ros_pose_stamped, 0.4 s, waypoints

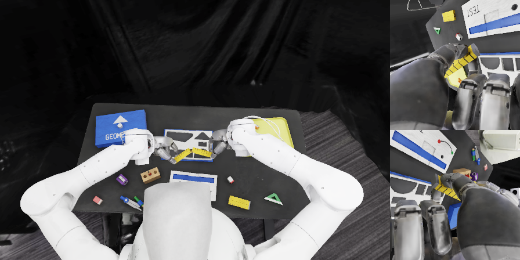R 400 -101 230, -50 32 -80, -84 4 55, 9, tips -40 -88 194, -39 -102 193, -22 -77 99, -3 -78 93, 16 -85 82. L 389 49 201, -50 -44 -75, 84 -2 -55, 9, tips -43 83 193, -45 99 192, -28 75 100, -8 77 94, 9 86 86. Camera 78 -28 1154, 43 -1 -90, -1 -100 0
right_pose: {position: {x: 0.4000, y: -0.1009, z: 0.2300}, orientation: {x: 0.622, y: -0.717, z: -0.302, w: 0.090}}
right_gripper: {position: 0.0094}
right_thumb: {thumb_x: -0.0397, thumb_y: -0.0875, thumb_z: 0.1936}
right_index: {index_x: -0.0394, index_y: -0.1020, index_z: 0.1934}
right_middle: {middle_x: -0.0223, middle_y: -0.0772, middle_z: 0.0986}
right_ring: {ring_x: -0.0027, ring_y: -0.0781, ring_z: 0.0930}
right_little: {little_x: 0.0159, little_y: -0.0850, little_z: 0.0825}
left_pose: {position: {x: 0.3889, y: 0.0495, z: 0.2014}, orientation: {x: -0.619, y: -0.700, z: 0.354, w: 0.042}}
left_gripper: {position: 0.0087}
left_thumb: {thumb_x: -0.0431, thumb_y: 0.0831, thumb_z: 0.1926}
left_index: {index_x: -0.0451, index_y: 0.0992, index_z: 0.1917}
left_middle: {middle_x: -0.0276, middle_y: 0.0749, middle_z: 0.0999}
left_ring: {ring_x: -0.0078, ring_y: 0.0768, ring_z: 0.0941}
left_little: {little_x: 0.0094, little_y: 0.0860, little_z: 0.0862}

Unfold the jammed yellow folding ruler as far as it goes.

right_pose: {position: {x: 0.4121, y: -0.1020, z: 0.2492}, orientation: {x: 0.658, y: -0.698, z: -0.214, w: 0.181}}
right_gripper: {position: 0.0000}
right_thumb: {thumb_x: -0.0398, thumb_y: -0.0872, thumb_z: 0.1938}
left_pose: {position: {x: 0.4007, y: 0.0594, z: 0.2183}, orientation: {x: -0.662, y: -0.688, z: 0.264, w: 0.133}}
left_gripper: {position: 0.0000}
left_thumb: {thumb_x: -0.0433, thumb_y: 0.0828, thumb_z: 0.1928}
left_ring: {ring_x: -0.0078, ring_y: 0.0768, ring_z: 0.0942}
